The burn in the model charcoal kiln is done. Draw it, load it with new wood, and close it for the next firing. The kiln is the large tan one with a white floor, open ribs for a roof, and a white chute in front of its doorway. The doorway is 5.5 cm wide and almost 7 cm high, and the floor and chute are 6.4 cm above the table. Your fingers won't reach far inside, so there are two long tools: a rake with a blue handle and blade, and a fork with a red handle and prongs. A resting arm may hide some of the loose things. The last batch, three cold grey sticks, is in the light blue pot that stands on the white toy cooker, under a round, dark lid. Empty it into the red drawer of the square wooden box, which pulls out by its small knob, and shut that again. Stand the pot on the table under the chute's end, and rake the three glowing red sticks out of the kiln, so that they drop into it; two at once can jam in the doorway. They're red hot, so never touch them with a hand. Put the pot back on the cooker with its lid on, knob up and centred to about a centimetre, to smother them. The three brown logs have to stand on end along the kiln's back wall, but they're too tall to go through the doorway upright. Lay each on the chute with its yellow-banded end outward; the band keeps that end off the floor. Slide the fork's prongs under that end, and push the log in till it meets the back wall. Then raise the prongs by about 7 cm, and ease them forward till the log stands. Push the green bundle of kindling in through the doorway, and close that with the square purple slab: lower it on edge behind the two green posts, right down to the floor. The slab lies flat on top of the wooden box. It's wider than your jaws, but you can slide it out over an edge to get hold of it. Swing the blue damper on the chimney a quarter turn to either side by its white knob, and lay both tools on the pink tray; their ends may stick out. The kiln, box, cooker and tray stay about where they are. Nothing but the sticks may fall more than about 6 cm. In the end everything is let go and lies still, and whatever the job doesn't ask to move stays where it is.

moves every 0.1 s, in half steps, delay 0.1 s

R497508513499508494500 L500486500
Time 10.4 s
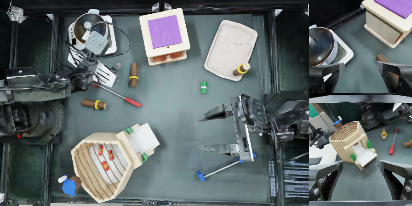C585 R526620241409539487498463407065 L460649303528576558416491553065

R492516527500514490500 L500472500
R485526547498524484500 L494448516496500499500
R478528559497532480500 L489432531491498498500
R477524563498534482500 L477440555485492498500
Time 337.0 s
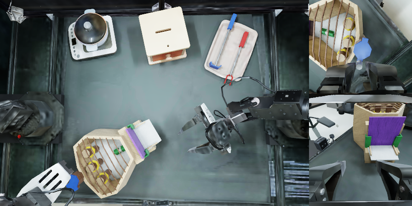C585 R519643231422543455550500413055 L438625213500600499571500571018

R507502496
R507502496
R507502496
R507502496 L495500497500492500500
R507502496 L490498492500484498500
R505502497 L482496486500472498500
R503500497 L479496482498466499500
R501500498 L480496478498464499500
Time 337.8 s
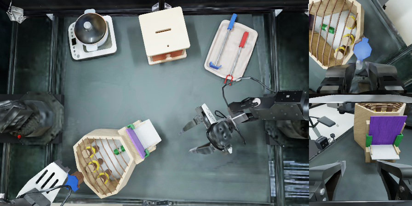C585 R520643231422543455550500413055 L436625212501600499560500580018

L482498478500462500500
L485498473500462500500
L488498470500462500500
L492498469500464500500
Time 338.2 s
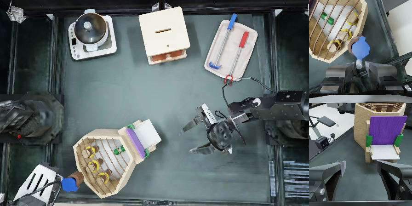C585 R520643231422543455550500413055 L433625209500600499538500593018

L494496468498464499500
L496496468498462499500
L498494466498462499500
L500494465500462498500
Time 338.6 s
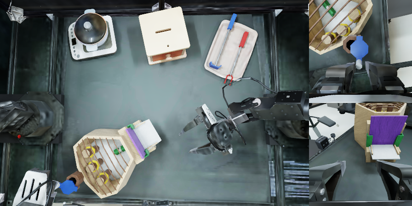C585 R520643231422543455550500413055 L432625205500600500513500599018

L504494466500462498500
L506492468498462499500
L508492467498462499500
L510492467498462499500
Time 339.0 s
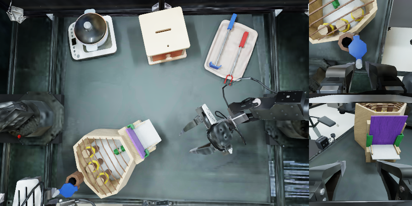C585 R520643231422543455550500413055 L432625200500600500487500599018

L513492468497462497500
L512494472497468497500
L511494477497476497500
L508494484500488498500
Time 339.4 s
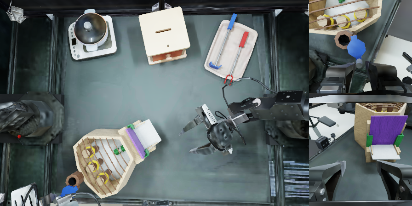C585 R520643231422543455550500413055 L433625196500600499465501594018

L505494488
L504492491
L502492493
L502492493
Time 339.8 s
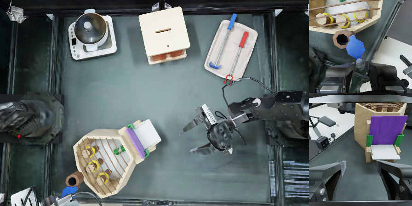C585 R520643231422543455550500413055 L434625195500600500461500592018

L503494495
L503492495497500497514
L501494496500500498514
L501496498500500498509
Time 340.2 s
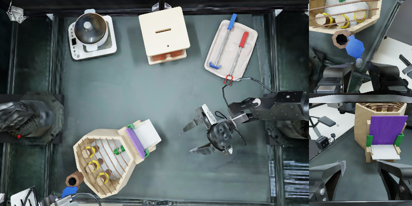C585 R520643231422543455550500413055 L434625195500600499461501592027

L501496498
L501496498
L501496498
L501496498
L502478501
L503462503
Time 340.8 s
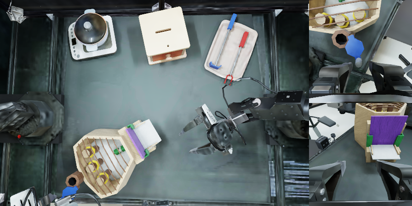C585 R520643231422543455550500413055 L434624194500600499461501592032

L492446516
L482440529
L486454526
L482468529
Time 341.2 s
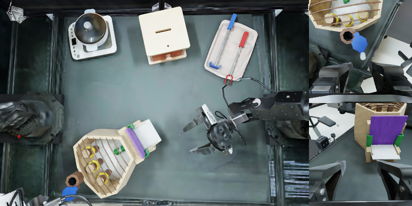C585 R520643231422543455550500413055 L431616198500600500461500592032

L481478531
L478480534
L480488534502498501500
L484492529
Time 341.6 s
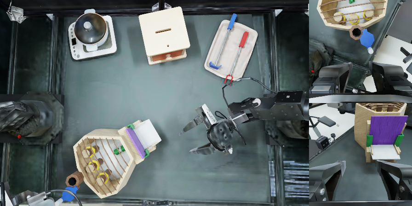C585 R520643231422543455550500413055 L428613201501600498462502592032

L491498521
L492498518
L492498518
L490498519
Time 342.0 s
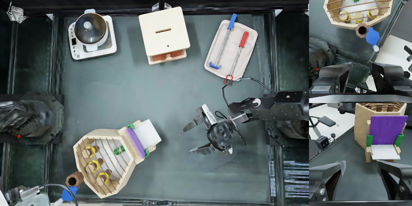C585 R520643231422543455550500413055 L426611204501600499461501592032

L490498519
L490498519
L493500514
L499502511
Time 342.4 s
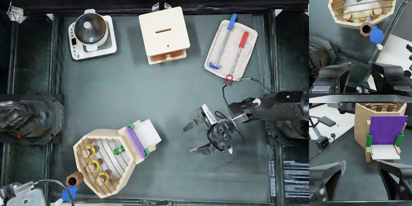C585 R520643231422543455550500413055 L424610206501600499461501592032

L499504506
L501504506
L501504506
L501504506
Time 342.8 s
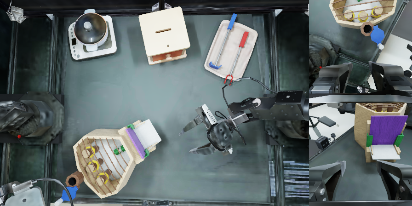C585 R520643231422543455550500413055 L424610206501600499461501592032

L501504506
L501504506
L501504506
L501504506
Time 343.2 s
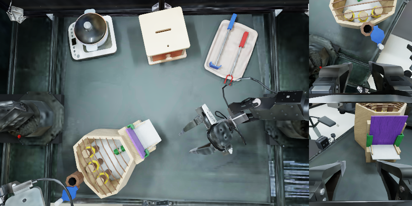C585 R520643231422543455550500413055 L424610206501600499461501592032

L501502506
L501502504
L501502504
L501502504
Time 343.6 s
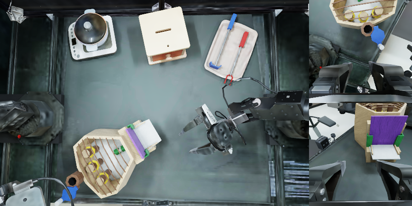C585 R520643231422543455550500413055 L424610206501600499461501592032

L501502504
L501502504
L501502504
L501502504
L501502504
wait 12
done
